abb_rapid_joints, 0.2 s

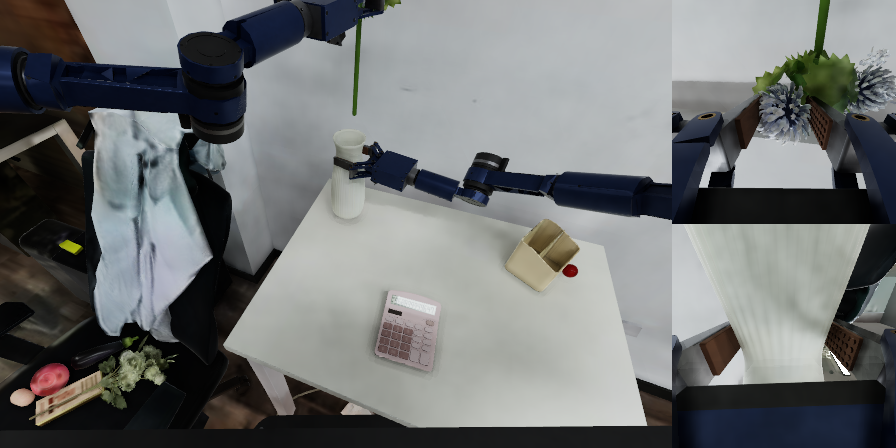R joints -21 71 -39 50 -40 -140, 709 -25 213, 53 85 0, -85 53 0, 69. L joints -14 60 -91 -3 43 74, 645 -57 565, 83 -55 2, 55 83 1, 44. Torso joints 72. Base. Camera 23 -1 678, 69 -1 -73, -1 -100 0
T_ROB_R: MoveAbsJ [-21.3,71.3,-39.0,50.0,-40.0,-139.6], vmax, fine, tool0;
T_ROB_R: g_MoveTo 68.7;
T_ROB_L: MoveAbsJ [-13.8,60.2,-90.6,-3.3,43.5,74.1], vmax, fine, tool0;
T_ROB_L: g_MoveTo 44.1;
Set_torso [71.9];
Set_base [0.0,0.0,0.0];

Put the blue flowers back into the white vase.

T_ROB_R: MoveAbsJ [-21.9,72.4,-37.3,49.7,-40.8,-139.5], vmax, fine, tool0;
T_ROB_R: g_MoveTo 58.0;
T_ROB_L: MoveAbsJ [-12.7,60.5,-90.7,-2.3,43.7,73.4], vmax, fine, tool0;
T_ROB_L: g_MoveTo 32.8;
